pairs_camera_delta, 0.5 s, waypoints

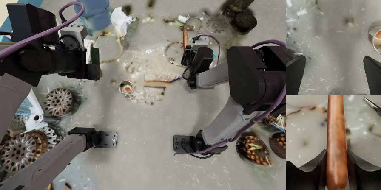R 248 -230 627, 6 -82 57, 100 4 -4, 27. L -209 -89 431, 9 -27 96, 99 13 -5, 86. Camera 556, -2 -29 -96

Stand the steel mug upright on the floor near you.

R: position x=-39 y=-16 z=+1 rotation rx=+6.4 ry=-3.4 rz=-10.4 grip=-27 | L: position x=+0 y=+0 z=+0 grip=+1
